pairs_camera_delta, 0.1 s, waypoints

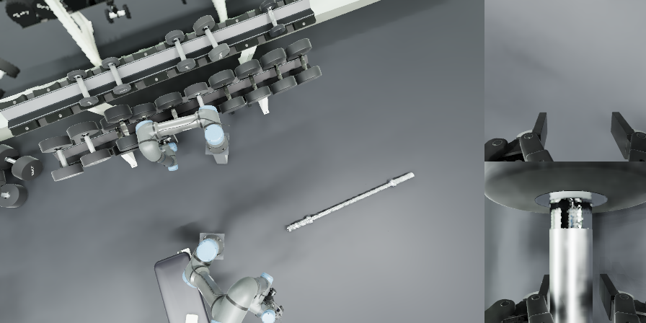R -697 -172 2312, -6 -36 93, 41 84 35, 47. L 176 889 1736, 10 7 99, -60 80 0, 62. Camera 2266, 0 -21 -98

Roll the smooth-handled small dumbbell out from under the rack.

R: position x=+9 y=+16 z=-5 rotation rx=-0.2 ry=-0.1 rz=+0.0 grip=-1 | L: position x=+0 y=+1 z=-1 rotation rx=-0.2 ry=+0.3 rz=+0.1 grip=-1
